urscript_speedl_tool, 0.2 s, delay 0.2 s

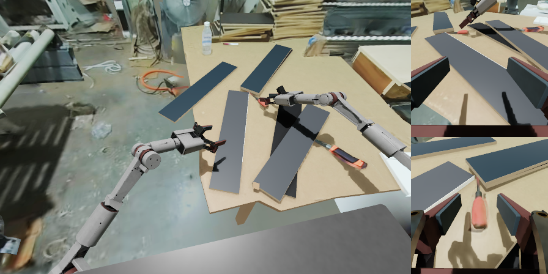R 309 645 772, -39 57 72, 88 0 48, 53. L 52 591 488, 76 39 52, 57 1 -82, 78. Base. Head -12 52. Camera 696, 0 78 63, 100 0 0

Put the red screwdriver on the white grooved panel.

speedl(in_tool([-0.043, 0.000, 0.036, 0.00, 0.00, 0.00]), a=5) # right
rq_move(80) # right
speedl(in_tool([0.000, 0.000, 0.000, 0.00, 0.00, 0.00]), a=5) # left
rq_move(0) # left
set_base([0.000, 0.000, 0.00])
set_head([0.00, 0.00])
